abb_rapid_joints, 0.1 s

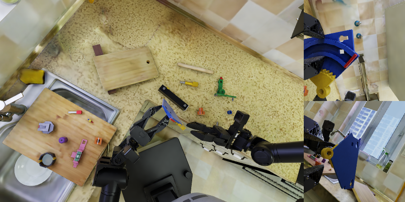R joints 100 -99 -27 -124 -111 -41 52, 283 -160 174, 55 83 8, 47 -22 -86, 52. L joints 3 20 -27 -104 10 -14 -35, 390 -81 195, 38 -91 15, -89 -40 -20, 38. Camera 363 79 799, 13 -20 -97, -36 -92 14
T_ROB_R: MoveAbsJ [100.2,-99.2,-27.1,-123.6,-111.3,-41.4,52.1], vmax, fine, tool0;
T_ROB_R: g_MoveTo 51.8;
T_ROB_L: MoveAbsJ [2.9,20.5,-26.8,-104.4,9.7,-14.4,-35.5], vmax, fine, tool0;
T_ROB_L: g_MoveTo 37.8;

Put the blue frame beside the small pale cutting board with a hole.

T_ROB_R: MoveAbsJ [100.0,-98.0,-26.7,-123.3,-110.8,-40.7,52.8], vmax, fine, tool0;
T_ROB_R: g_MoveTo 53.0;
T_ROB_L: g_MoveTo 0.0;
